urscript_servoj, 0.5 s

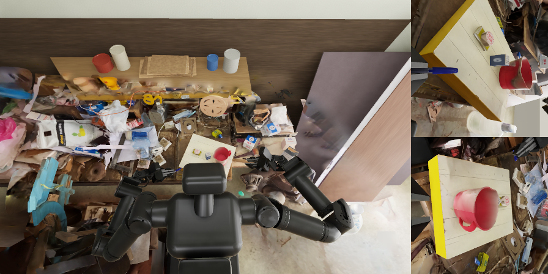R joints 57 -69 -37 -130 -41 21 43, 324 -269 163, 31 70 -64, 91 -41 -1, 20. L joints 33 36 8 -127 5 15 -58, 300 182 91, 32 -79 -52, -94 -33 -7, 7. Camera -149 12 1321, 49 -3 -87, -2 -100 2
servoj([0.9878, -1.2059, -0.6437, -2.2612, -0.7162, 0.3581, 0.7468]) # right
rq_move(207) # right
servoj([0.5702, 0.6199, 0.1436, -2.2177, 0.0826, 0.2556, -1.0168]) # left
rq_move(238) # left

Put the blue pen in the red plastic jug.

servoj([0.6712, 0.4048, 0.1641, -2.1916, 0.1400, 0.0571, -0.8773]) # left
rq_move(255) # left
